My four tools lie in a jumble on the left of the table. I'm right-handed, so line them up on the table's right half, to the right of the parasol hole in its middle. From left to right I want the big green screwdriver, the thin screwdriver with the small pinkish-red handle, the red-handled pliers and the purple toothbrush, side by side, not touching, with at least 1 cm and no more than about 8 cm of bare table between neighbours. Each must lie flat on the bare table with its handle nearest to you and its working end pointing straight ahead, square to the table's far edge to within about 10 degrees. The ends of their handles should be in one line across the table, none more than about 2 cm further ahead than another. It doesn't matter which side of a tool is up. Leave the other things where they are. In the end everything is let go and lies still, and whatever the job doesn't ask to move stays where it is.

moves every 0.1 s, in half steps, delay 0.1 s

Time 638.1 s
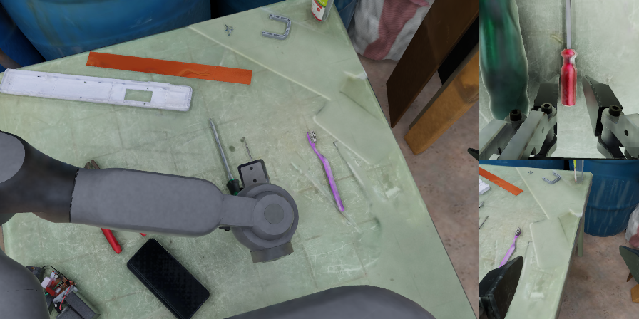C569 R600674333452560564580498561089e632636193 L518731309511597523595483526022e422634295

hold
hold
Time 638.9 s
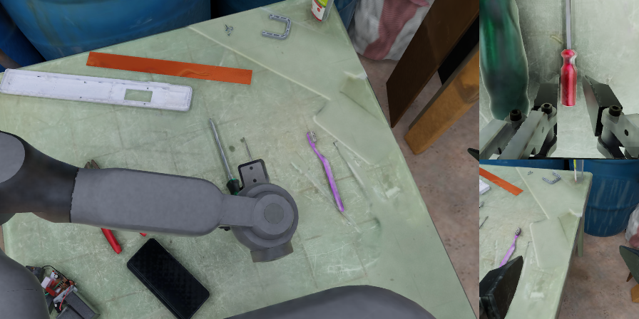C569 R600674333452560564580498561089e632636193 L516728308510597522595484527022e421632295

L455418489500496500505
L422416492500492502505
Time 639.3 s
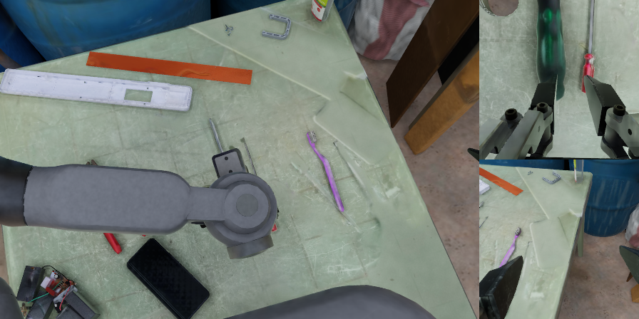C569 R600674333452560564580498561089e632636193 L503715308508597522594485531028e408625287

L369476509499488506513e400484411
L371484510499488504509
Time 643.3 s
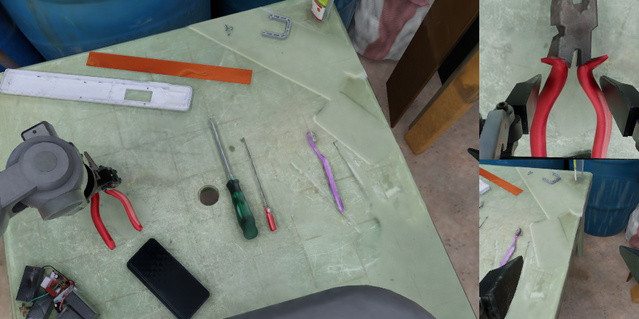C569 R600674333452560564580498561089e632636193 L432718317493598520584495553055e375621242

L502496502
L502496502
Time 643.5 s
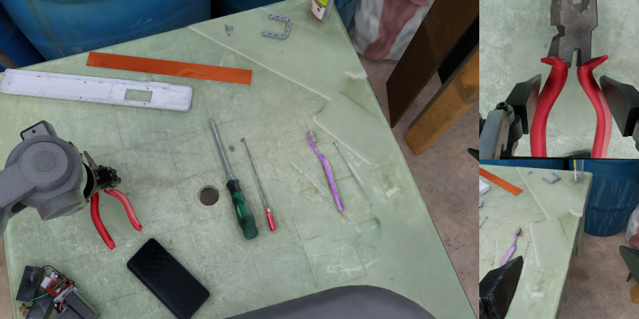C569 R600674333452560564580498561089e632636193 L433718317493598520585495553055e375621241

L502496502
L502496502
L502496502
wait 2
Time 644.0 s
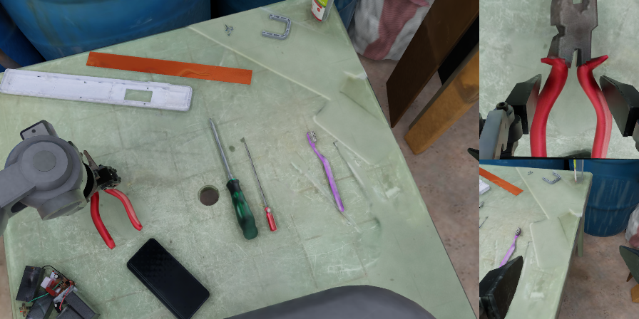C569 R600674333452560564580498561089e632636193 L433718317493598520585495553055e375621241

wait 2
L530494504500502498490
L560488509501504496490
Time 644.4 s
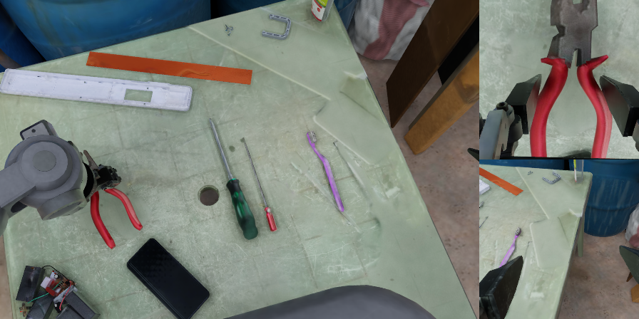C569 R600674333452560564580498561089e632636193 L434718318493598520584495553055e376621243

L597480516501508494490
L613478518501510496490
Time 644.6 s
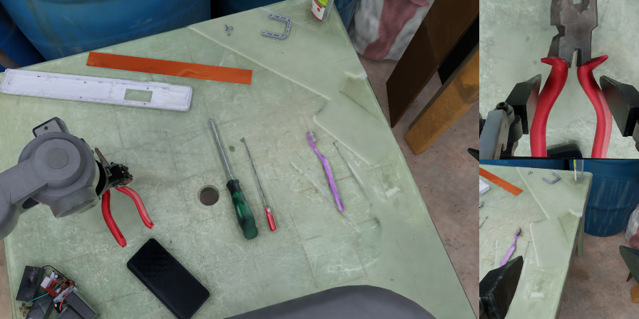C569 R600674333452560564580498561089e632636193 L443716319496598520585493552055e378620250

L625480520503512495490
L625484518503512495490
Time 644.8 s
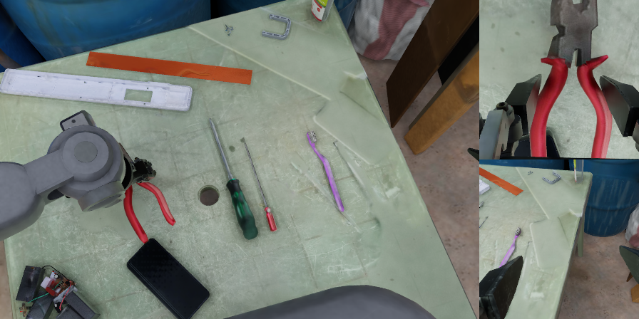C569 R600674333452560564580498561089e632636193 L456714321498598522587491548055e383620258

L627488519503512495490
L626492521503510495490
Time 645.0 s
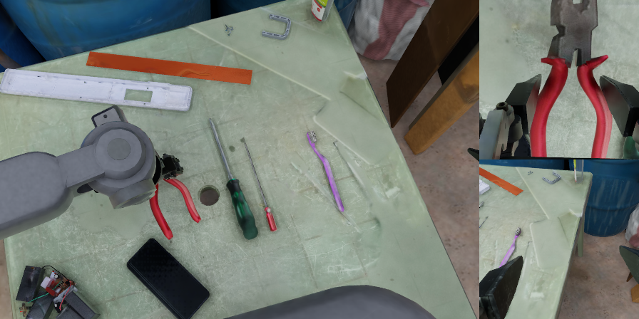C569 R600674333452560564580498561089e632636193 L469712323501597523589489544055e388620268

L625498520501510494490
L626504521501510494490
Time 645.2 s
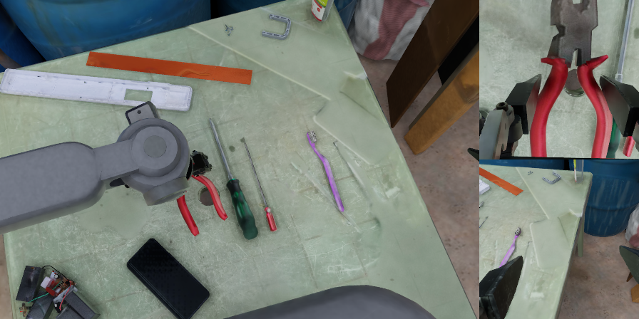C569 R600674333452560564580498561089e632636193 L482711325504597524590487540055e396621277

L624514522503508495490e583538573
L624520522503508495490e586544565
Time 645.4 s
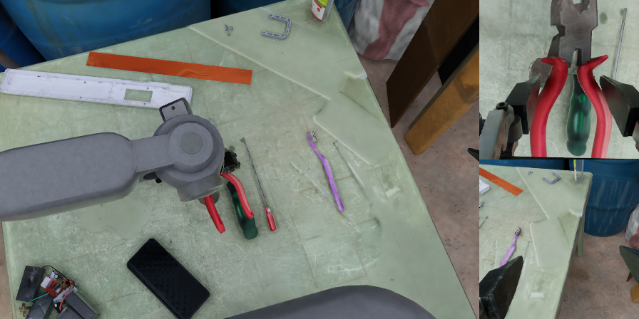C569 R600674333452560564580498561089e632636193 L495712327506597525592484537055e404624284

L621530519501508494490
L618532521503508495490
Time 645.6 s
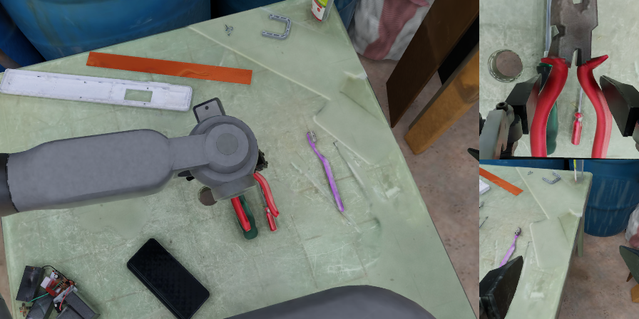C569 R600674333452560564580498561089e632636193 L507715328509596525592482534055e413628291

L594542522503506495490
L571550521
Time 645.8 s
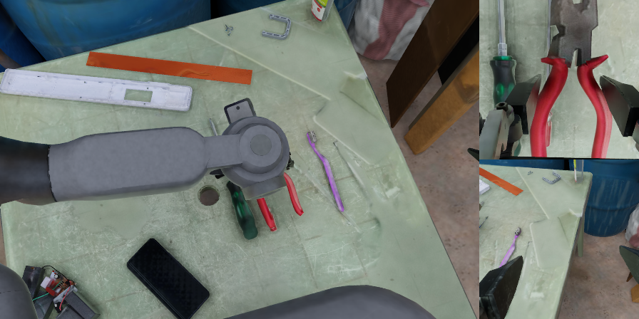C569 R600674333452560564580498561089e632636193 L519718330512596526593479531055e421631295

L537552518500502500490
L523546515
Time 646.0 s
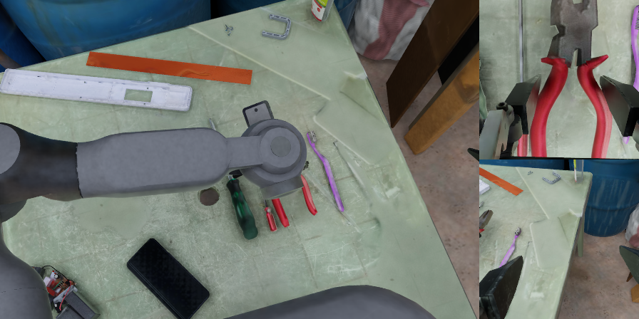C569 R600674333452560564580498561089e632636193 L524723332513596526593479530055e426634297

L508538512
L506530509
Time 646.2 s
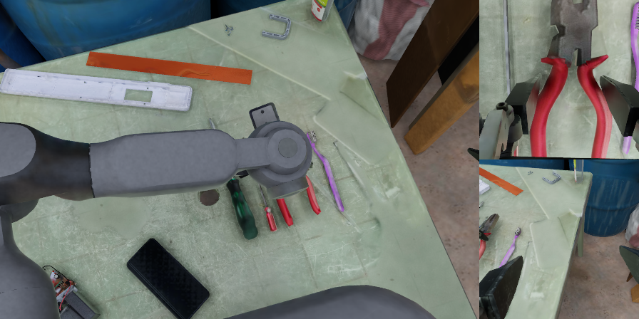C569 R600674333452560564580498561089e632636193 L524726333513596526593479530055e428636297

L505524507
L503522505
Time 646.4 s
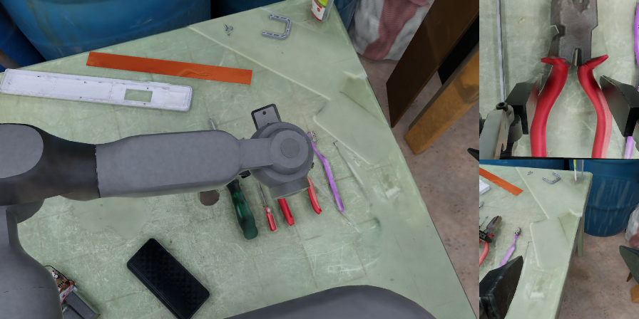C569 R600674333452560564580498561089e632636193 L525728334513596526593479530055e429637297

L502514502
L500506502
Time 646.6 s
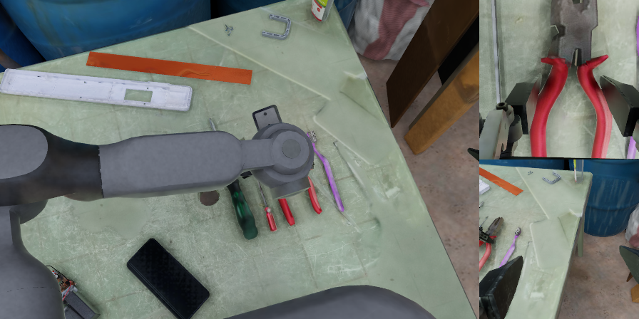C569 R600674333452560564580498561089e632636193 L525730334513596526593479530055e429638297

L500502502500500500514
L500502500500500500511e497510497
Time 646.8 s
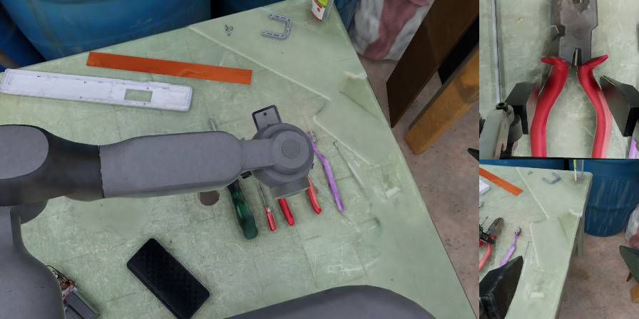C569 R600674333452560564580498561089e632636193 L525730334512596526593480530055e429638297

L500502500500500500509
L499504496
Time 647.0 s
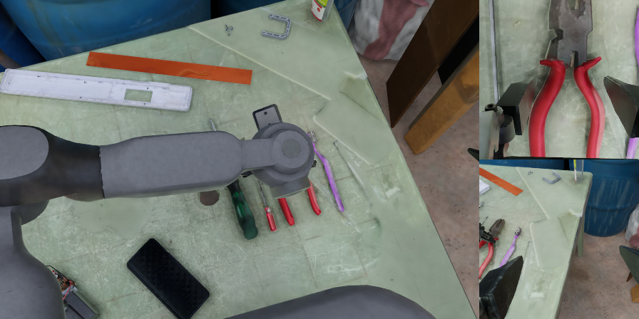C569 R600674333452560564580498561089e632636193 L526730335513595527593479530064e429638297

L496504499
L496502499
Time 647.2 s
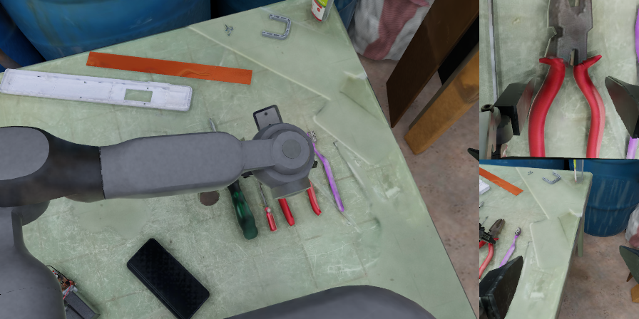C569 R600674333452560564580498561089e632636193 L525730335513596527593479530064e429639297

hold
hold
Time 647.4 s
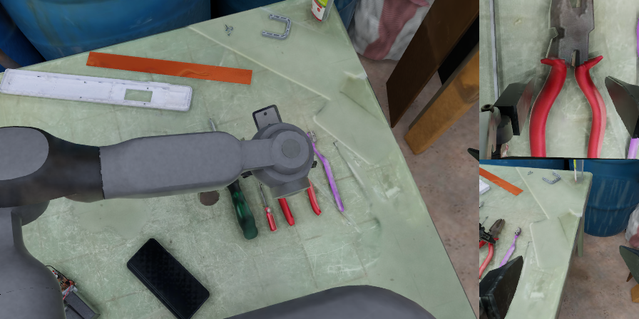C569 R600674333452560564580498561089e632636193 L525730335513596527593479530064e429639297

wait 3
L493470492
L487442485
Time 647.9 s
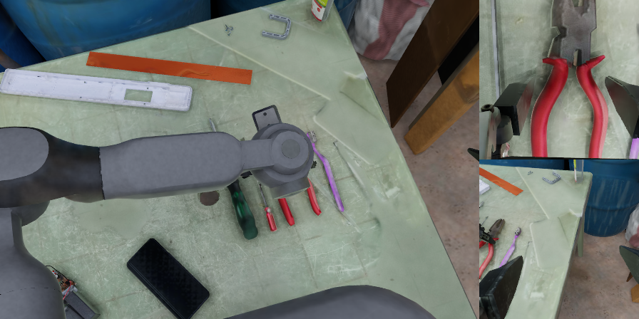C569 R600674333452560564580498561089e632636193 L524729334512596526593480530064e428638297

L460420477
L430414471500502498500
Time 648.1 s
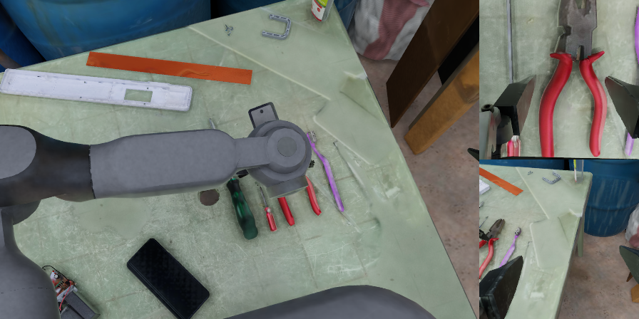C569 R600674333452560564580498561089e632636193 L521721332512596526593480530064e423634295

L400430469498502500500
L390446471
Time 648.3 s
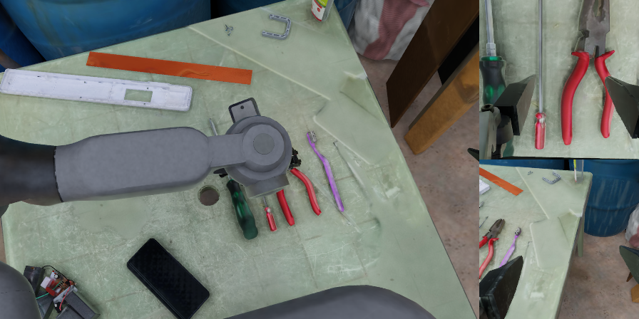C569 R600674333452560564580498561089e632636193 L511714329513596525593480530064e413630291

L381458471496500501500
L384456469
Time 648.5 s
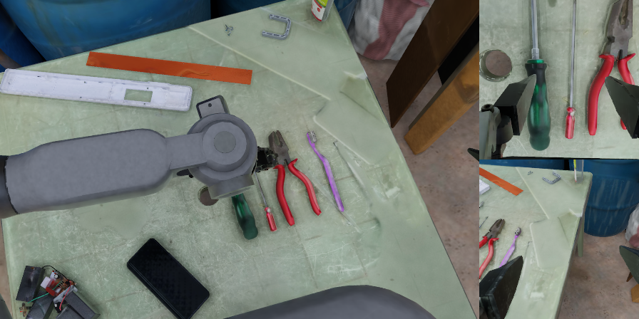C569 R600674333452560564580498561089e632636193 L498710326512596523593481531064e403627283

L383456473496500501500
L381456471496502501500
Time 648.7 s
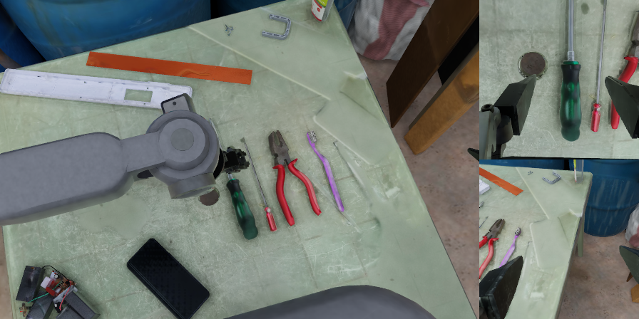C569 R600674333452560564580498561089e632636193 L486706323512597521593482531064e394624274

L385458476496500501500
L390460477495500503500
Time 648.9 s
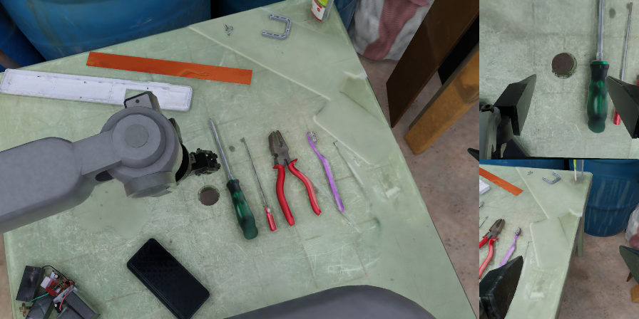C569 R600674333452560564580498561089e632636193 L473702321510597520594484531064e386625264

L419470479494500501500
L442476484e477564436
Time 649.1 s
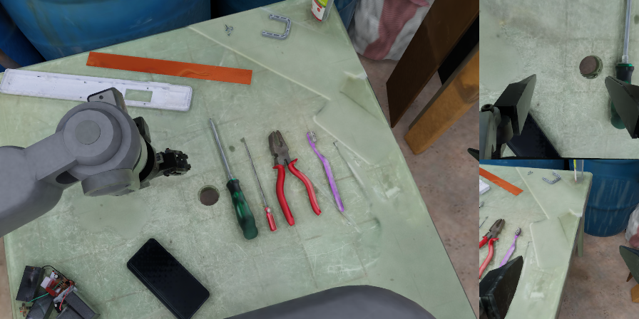C569 R600674333452560564580498561089e632636193 L463699318509598518594486531064e382632256

L475486491
L493494496
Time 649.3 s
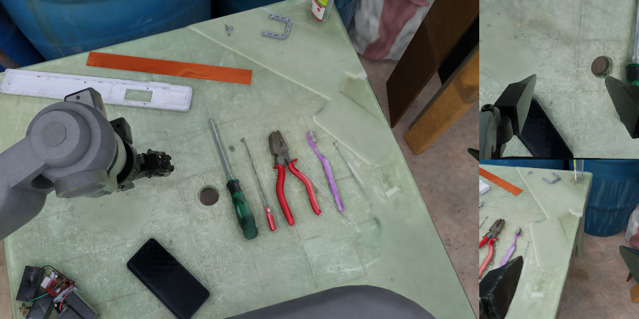C569 R600674333452560564580498561089e632636193 L459697318509598519594485532064e380636252

L505498497
L502498498
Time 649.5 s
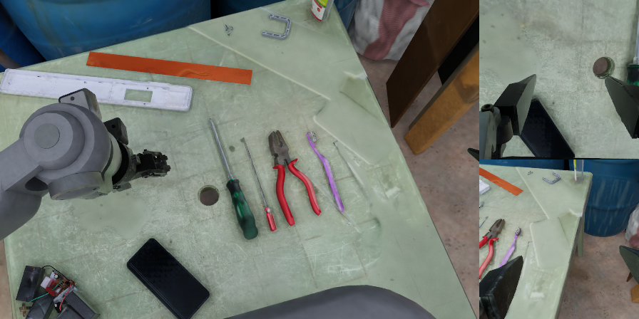C569 R600674333452560564580498561089e632636193 L459697317510598519594485531064e380636251

hold
hold
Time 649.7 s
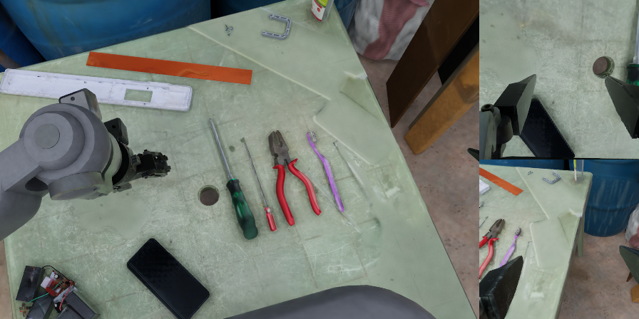C569 R600674333452560564580498561089e632636193 L460697317510598519594485531064e380636251

hold
hold
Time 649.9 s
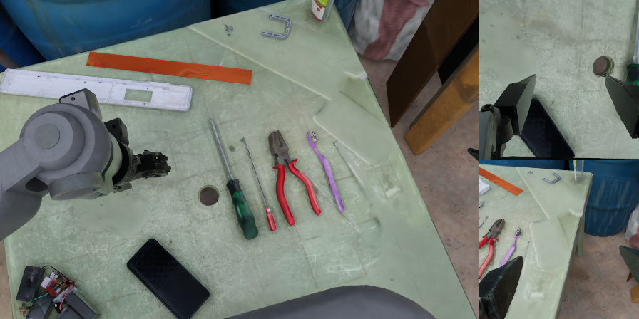C569 R600674333452560564580498561089e632636193 L460697317510598519594485531064e380636251

hold
hold
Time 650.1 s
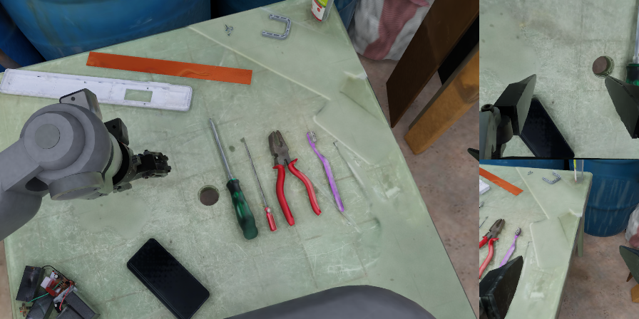C569 R600674333452560564580498561089e632636193 L460697317510598519594485531064e380636251

hold
hold
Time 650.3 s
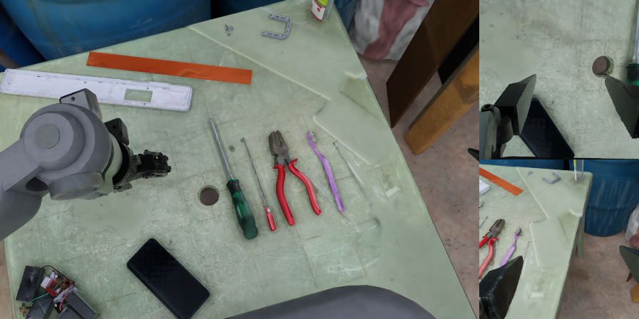C569 R600674333452560564580498561089e632636193 L460697317510598519594484531064e380636251

hold
hold
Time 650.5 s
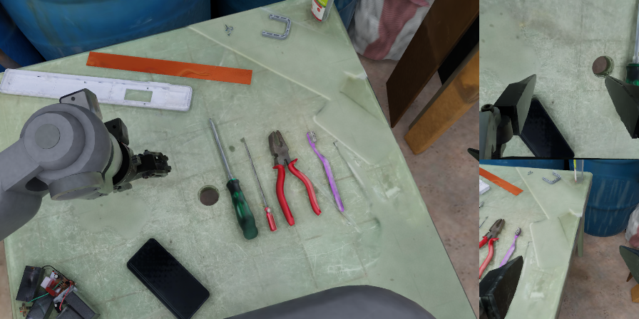C569 R600674333452560564580498561089e632636193 L460697317510598519594484531064e380636251

hold
hold
